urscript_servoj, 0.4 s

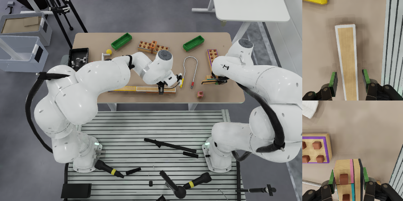R joints -4 -22 3 -156 6 136 81, 393 -411 67, 4 6 -100, -100 -8 -5, 48. L joints -72 15 19 -119 -4 131 41, 342 -55 34, -1 2 -100, -100 3 1, 50. Camera -192 -1 1043, 41 1 -91, 0 -100 -1
servoj([-0.0648, -0.3869, 0.0483, -2.7263, 0.1099, 2.3775, 1.4115]) # right
rq_move(104) # right
servoj([-1.2594, 0.2574, 0.3244, -2.0709, -0.0778, 2.2948, 0.7184]) # left
rq_move(99) # left

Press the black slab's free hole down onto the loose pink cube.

servoj([-0.0380, -0.4154, 0.0549, -2.7457, 0.2433, 2.4327, 1.5446]) # right
rq_move(229) # right
servoj([-1.2567, 0.1946, 0.3371, -2.0243, -0.0707, 2.2152, 0.6800]) # left
rq_move(100) # left
